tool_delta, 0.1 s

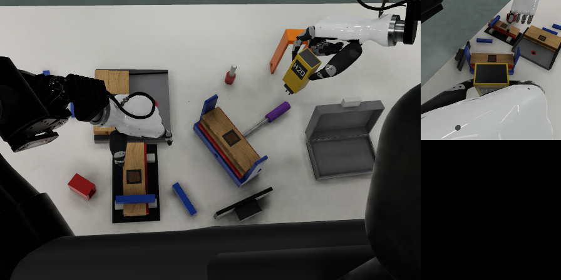R 274 657 447, -59 65 -48, -63 0 78, 39, tips -36 116 223, -30 171 204, -40 120 159, -60 125 150, -80 130 142. L -17 795 315, 19 91 -38, 88 2 48, 89, tips 34 87 226, 23 195 200, 41 123 159, 61 128 151, 82 134 144. Camera 879, 13 91 40, 99 -14 0

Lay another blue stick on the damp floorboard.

R500500500500500500461t500499500i500499500l500500500 L553513482486507470504t500500500i500500500
